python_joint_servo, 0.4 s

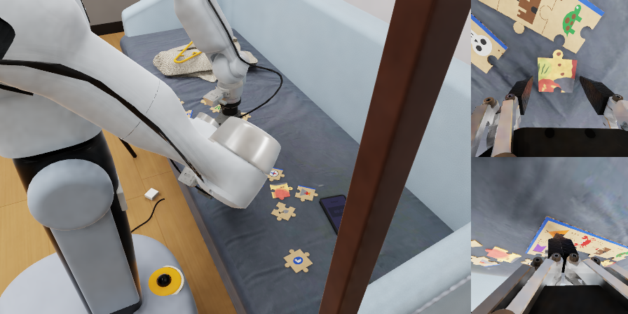R joints -14 75 -77 79 -83 12 -48, 396 78 14, 42 21 -88, -46 89 -1, 0. L joints -18 -70 122 -62 -2 -15 24, 462 256 12, 0 -1 -100, -47 88 -1, 66. Camera 81 -682 823, 30 70 -64, 92 -40 -1
right.servo_j([-0.253, 1.311, -1.341, 1.384, -1.456, 0.203, -0.844])
right.gripper.move(0.000)
left.servo_j([-0.311, -1.224, 2.127, -1.082, -0.041, -0.269, 0.413])
left.gripper.move(0.066)

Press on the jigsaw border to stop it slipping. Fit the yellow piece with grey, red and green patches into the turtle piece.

right.servo_j([-0.274, 1.312, -1.321, 1.372, -1.479, 0.214, -0.836])
left.servo_j([-0.311, -1.224, 2.127, -1.081, -0.041, -0.269, 0.414])
